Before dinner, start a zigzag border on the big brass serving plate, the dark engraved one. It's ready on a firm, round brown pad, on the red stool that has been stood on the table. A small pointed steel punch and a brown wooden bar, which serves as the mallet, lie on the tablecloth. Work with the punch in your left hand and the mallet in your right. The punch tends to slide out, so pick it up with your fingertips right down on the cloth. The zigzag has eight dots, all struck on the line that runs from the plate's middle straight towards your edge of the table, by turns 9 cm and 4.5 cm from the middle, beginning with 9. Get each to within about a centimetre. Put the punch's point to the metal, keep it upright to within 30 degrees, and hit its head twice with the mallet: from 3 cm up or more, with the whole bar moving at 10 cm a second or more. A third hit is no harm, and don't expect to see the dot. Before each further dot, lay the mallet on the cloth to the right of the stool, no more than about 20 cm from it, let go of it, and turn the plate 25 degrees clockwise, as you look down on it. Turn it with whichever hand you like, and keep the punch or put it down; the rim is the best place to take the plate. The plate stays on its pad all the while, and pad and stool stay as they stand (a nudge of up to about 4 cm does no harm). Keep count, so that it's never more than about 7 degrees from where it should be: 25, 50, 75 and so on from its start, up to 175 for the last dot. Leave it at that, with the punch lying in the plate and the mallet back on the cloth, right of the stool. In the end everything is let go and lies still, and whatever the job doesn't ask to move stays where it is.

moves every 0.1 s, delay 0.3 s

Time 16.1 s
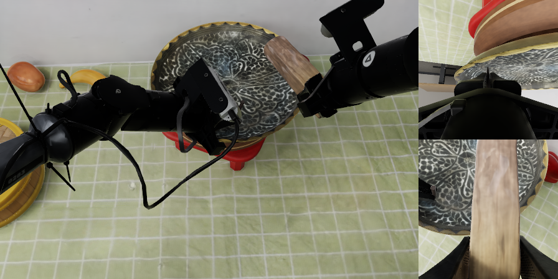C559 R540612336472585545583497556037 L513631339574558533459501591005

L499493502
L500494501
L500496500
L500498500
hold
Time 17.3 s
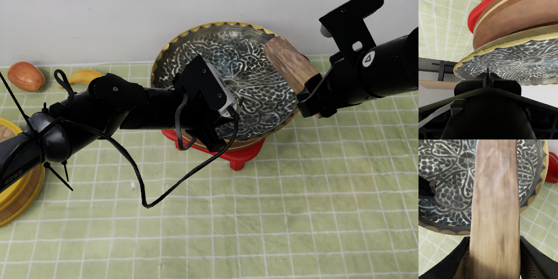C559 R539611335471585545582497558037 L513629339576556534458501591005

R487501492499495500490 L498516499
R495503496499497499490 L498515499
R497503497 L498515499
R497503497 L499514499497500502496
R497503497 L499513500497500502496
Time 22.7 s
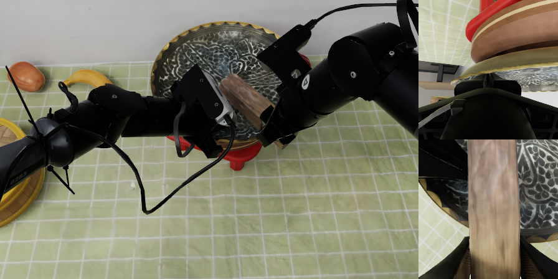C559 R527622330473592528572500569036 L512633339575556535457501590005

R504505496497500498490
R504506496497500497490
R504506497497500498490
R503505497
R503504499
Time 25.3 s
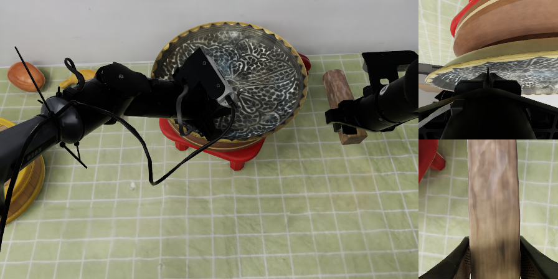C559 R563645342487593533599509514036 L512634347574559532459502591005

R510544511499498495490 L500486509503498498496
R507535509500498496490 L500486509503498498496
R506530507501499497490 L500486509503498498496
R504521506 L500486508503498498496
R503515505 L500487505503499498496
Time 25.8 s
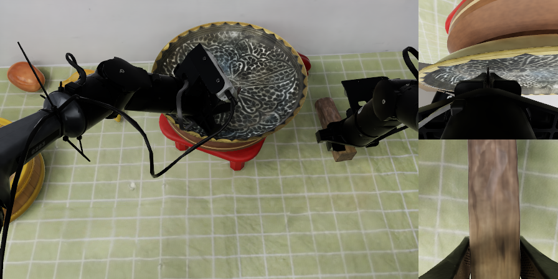C559 R567667346493597524599503516036 L512634349575558532459503591005

R502508504502500499518 L501489503502499498496
R502503503502500499518 L501491502
R499485498501504503516 L501492501
R496468493500508506500 L501494500
R488443490498517519500 L500496499
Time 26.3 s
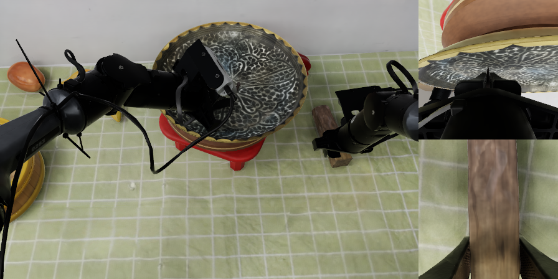C559 R568675347495597524598501517044 L512633350575558533459502591005

R479424489497525530500 L500496499
R471413491497527539493 L500497499
R465410492497525543493
R458419495496520543491
R452427498495516542495
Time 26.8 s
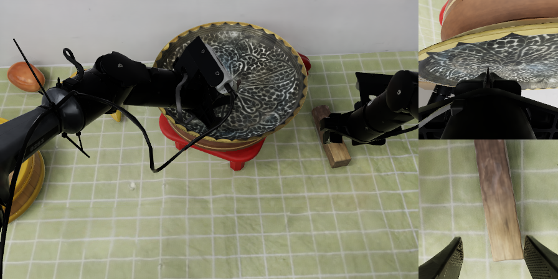C559 R564654345477594526597525494051 L512632350575557534458501591005

R455447501495510533495
R461462502495506525500
R476477502497502514500
R486487500499500508500
R492494499499499504500
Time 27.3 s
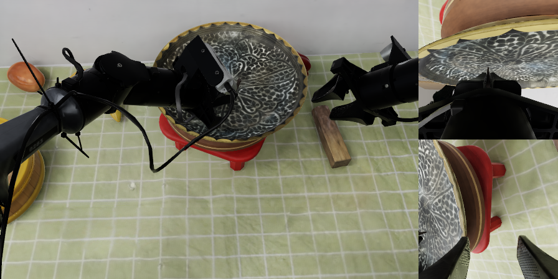C559 R549629345441575530569566470040 L512631350575557534458502591005

R494497498
R495498498
R495498498
R496498499
R497498499
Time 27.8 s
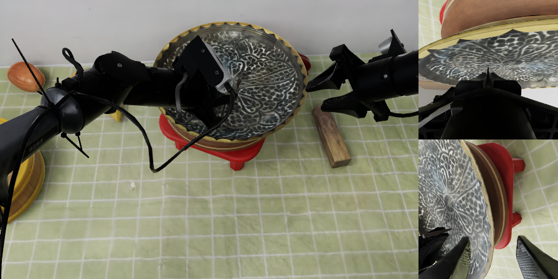C559 R546627346438572530565569469040 L512632350575557534458502591005

hold
hold
hold
hold
R490511504500500500495
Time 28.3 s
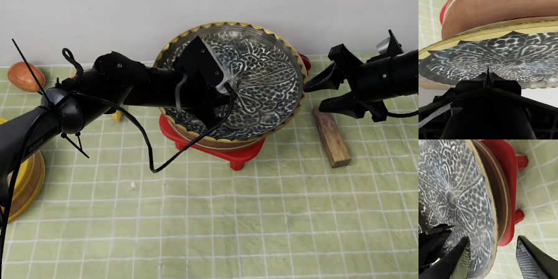C559 R545626345436571529564570469040 L512632350575557534458502591005

R481523509501500499495
R479527509
R483526510
R492517506501501499464
R498510504501500499464
R501506501501500499478
R502503501502500499493
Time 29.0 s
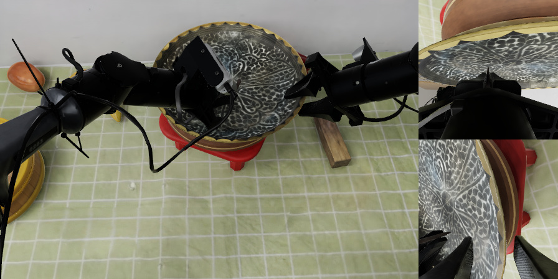C559 R537633347436571528565570469022 L512632350575557534458502591005

R499503495502507499493
R496502488502514499493
R491502482501520498493
R488502479501523499493
R486501478501523499493
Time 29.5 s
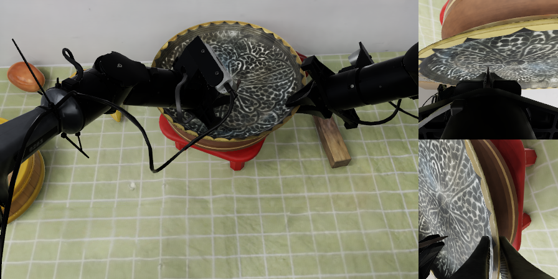C559 R537634347437571530563570467007 L512632350575557534458502591005

R486501479501523498493
R489501483500519498493
R493501487501515498493
R499501493501509499493
R502501497501505499493
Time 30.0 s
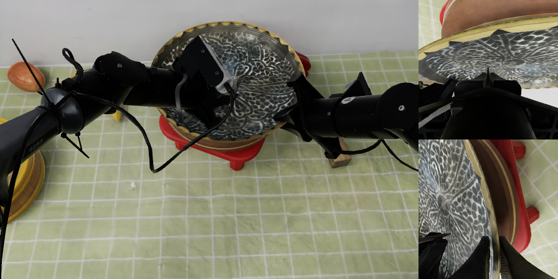C559 R531634339450572548550570449007 L512632350575557534458502591005

R503502499501502498533
R504502499501501499533
R511491491501501499525
R516479484502500498506
R533483482507493488505
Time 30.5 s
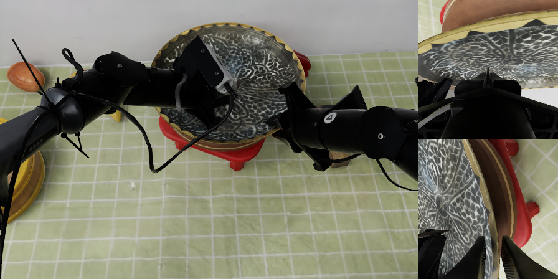C559 R529635336455573552545569443034 L512632350575557534458502591005

R549494483511487476500
R559521496512478464509
R561540506510473457508
R558556519507469454512
R555565528504467454508
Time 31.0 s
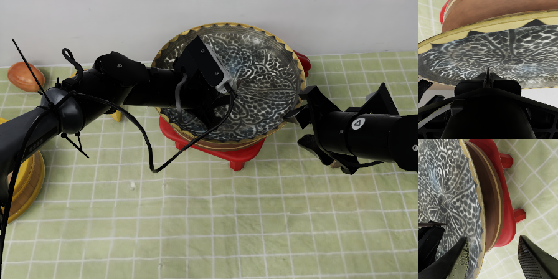C559 R541631332462574556563565457046 L512632350575557534458502591005

R550564531504467457506
R546560530503467461500
R537546524503473470500
R529534519502479478500
R518518512502488487500
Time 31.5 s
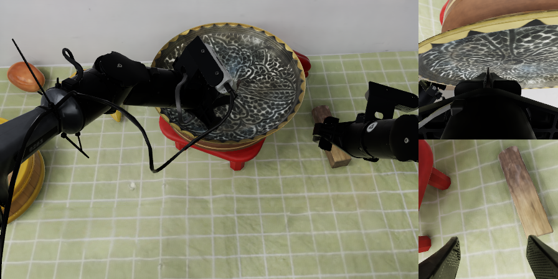C559 R561655341485586549598518498059 L512632350575557534458502591005

R510507507501495493500
R506501505502498497500
R505499504
R504499504
R504500503
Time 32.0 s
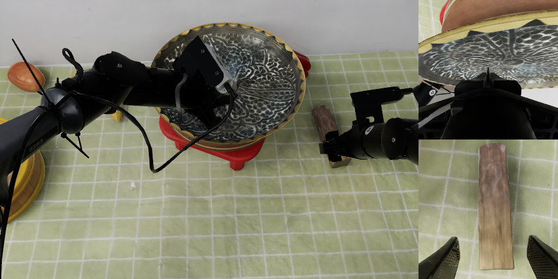C559 R567664345492587548599500517059 L512632350575557534458502591005

R503500503
R502500502
hold
hold
hold
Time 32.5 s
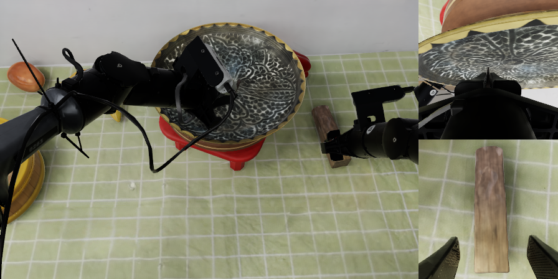C559 R568664346492587549598499518059 L512632350575557534458502591005

hold
R498513507496500500500 L499505499
R496527514492500500500 L497509498
R496531513491500500494 L497510497
R496527506492499499494 L497509498
